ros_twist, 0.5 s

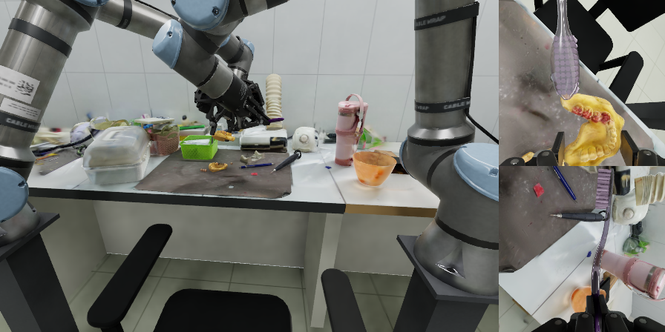R 255 -102 214, 55 -58 -60, 63 -19 75, 8. L 351 44 139, -52 19 -83, -53 69 49, 56. Camera -430 -129 377, 91 9 -40, 10 -99 0

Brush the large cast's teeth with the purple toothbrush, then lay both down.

right_twist: {linear: {x: 0.011, y: 0.014, z: -0.009}, angular: {x: 0.01, y: 0.01, z: 0.00}}
right_gripper: {position: 0.000}
left_twist: {linear: {x: 0.001, y: 0.001, z: 0.001}, angular: {x: 0.00, y: 0.00, z: 0.00}}
left_gripper: {position: 0.016}
